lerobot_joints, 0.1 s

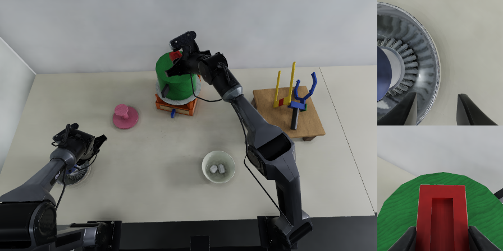R joints 31 128 -130 3 44 -2, 535 19 279, 68 42 -61, 52 -85 0, 36. L joints 1 87 -42 27 45 -62, 262 372 104, 15 34 -93, 69 -71 -15, 30. Camera -1 -2 857, 44 0 -90, -2 -100 -1
{"right_j1.pos": 30.9, "right_j2.pos": 127.6, "right_j3.pos": -129.5, "right_j4.pos": 2.6, "right_j5.pos": 44.4, "right_j6.pos": -2.4, "right_grip.pos": 36, "left_j1.pos": 0.6, "left_j2.pos": 86.6, "left_j3.pos": -42.4, "left_j4.pos": 27.3, "left_j5.pos": 44.8, "left_j6.pos": -61.9, "left_grip.pos": 30}

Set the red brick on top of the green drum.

{"right_j1.pos": 30.9, "right_j2.pos": 131.4, "right_j3.pos": -133.9, "right_j4.pos": 2.8, "right_j5.pos": 44.0, "right_j6.pos": -2.8, "right_grip.pos": 0, "left_j1.pos": 0.6, "left_j2.pos": 86.6, "left_j3.pos": -42.4, "left_j4.pos": 27.3, "left_j5.pos": 44.8, "left_j6.pos": -61.9, "left_grip.pos": 29}
